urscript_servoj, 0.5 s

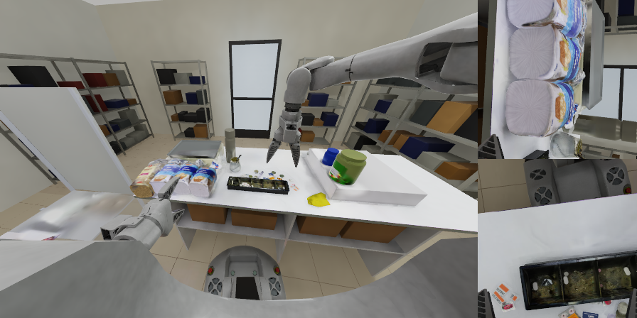R joints 31 -37 -121 -79 14 40 77, 289 -173 211, 0 0 -100, 25 97 0, 119. L joints 153 -18 -12 -163 -97 21 25, 121 251 187, 93 -1 -36, 36 1 93, 119. Base. Camera -227 25 568, 84 0 -54, 0 -100 -1
servoj([0.5445, -0.6523, -2.1141, -1.3843, 0.2485, 0.7001, 1.3357]) # right
rq_move(3) # right
servoj([2.6726, -0.3155, -0.2115, -2.8531, -1.7000, 0.3704, 0.4399]) # left
rq_move(2) # left
set_base([0.000, 0.000, 0.0000])

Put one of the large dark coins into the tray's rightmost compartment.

set_base([0.025, 0.005, 0.0242])
